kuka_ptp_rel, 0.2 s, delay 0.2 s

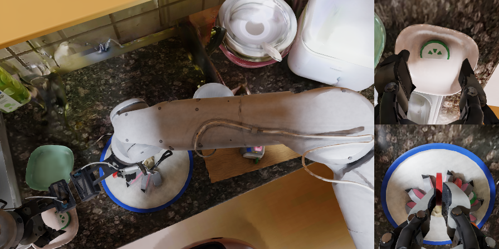R joints 18 -87 -27 -74 0 -30 42, 414 112 95, -3 38 -93, 98 18 4, 7. L joints -50 -68 97 -108 11 -20 10, 361 307 55, 7 -21 -97, -98 -20 -3, 62. Camera 238 -5 812, 31 -12 -94, -35 -94 0

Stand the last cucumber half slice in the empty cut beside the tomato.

R: PTP_REL {A1 -1.06, A2 0.15, A3 0.61, A4 0.26, A5 -1.11, A6 0.07, A7 0.31}
R: GRIP(0.0)
L: PTP_REL {A1 0.84, A2 -0.68, A3 -0.74, A4 1.12, A5 0.22, A6 -1.61, A7 -1.76}
L: GRIP(62.5)
